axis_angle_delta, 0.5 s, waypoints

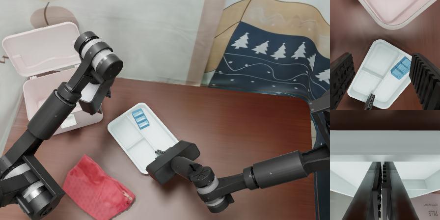R 436 16 25, 44 43 -79, -71 71 -1, 2. L 527 193 166, 3 5 -100, 96 -26 2, 52. Camera 70 -43 1045, 46 5 -89, 11 -99 0

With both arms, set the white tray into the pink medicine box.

right position: 0.1 -0.3 -0.1; rotation: -0.69 0.13 -0.72 0.5; gripper: 0.0
left position: -3.2 -10.7 -5.8; rotation: 0.06 0.03 -1.00 29.8; gripper: 5.1
